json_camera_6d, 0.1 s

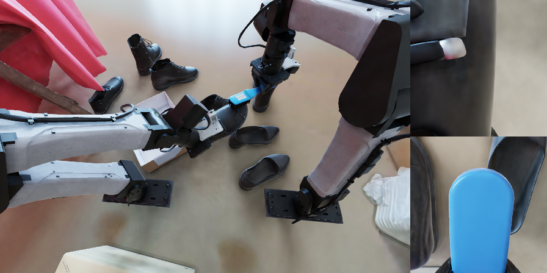R 189 -156 571, 4 44 89, 49 77 -41, 22. L 5 21 581, 48 17 86, 42 82 -40, 8. Camera 714, -3 -46 -89
{"right": {"position": [0.189, -0.156, 0.571], "rotation": [0.873, -0.453, 0.182, 0.486, 0.773, -0.407], "gripper": 0.022}, "left": {"position": [0.005, 0.021, 0.581], "rotation": [0.771, -0.551, -0.320, 0.419, 0.817, -0.396], "gripper": 0.008}}

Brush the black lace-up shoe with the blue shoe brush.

{"right": {"position": [0.204, -0.166, 0.573], "rotation": [0.861, -0.487, 0.148, 0.502, 0.767, -0.399], "gripper": 0.000}, "left": {"position": [0.013, 0.008, 0.572], "rotation": [0.751, -0.547, -0.369, 0.414, 0.826, -0.382], "gripper": 0.000}}
